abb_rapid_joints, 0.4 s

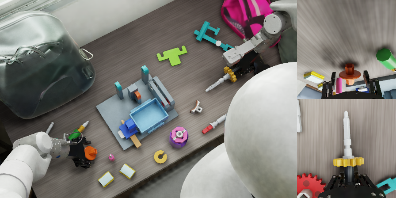R joints 68 62 -119 -76 26 -10 41, 329 -322 35, -3 40 -92, 100 6 0, 19. L joints -79 44 140 -72 148 19 36, 340 253 32, -14 -40 -90, 94 -33 0, 59. Camera 52 198 1220, 27 -16 -95, -51 -86 0
T_ROB_R: MoveAbsJ [68.1,61.5,-118.9,-75.7,26.4,-10.1,40.7], vmax, fine, tool0;
T_ROB_R: g_MoveTo 19.0;
T_ROB_L: MoveAbsJ [-79.4,44.3,139.6,-71.8,147.9,18.9,35.7], vmax, fine, tool0;
T_ROB_L: g_MoveTo 59.1;

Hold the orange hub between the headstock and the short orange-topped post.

T_ROB_R: g_MoveTo 0.0;
T_ROB_L: MoveAbsJ [-77.8,43.2,139.3,-70.6,147.7,18.9,34.6], vmax, fine, tool0;
T_ROB_L: g_MoveTo 60.2;
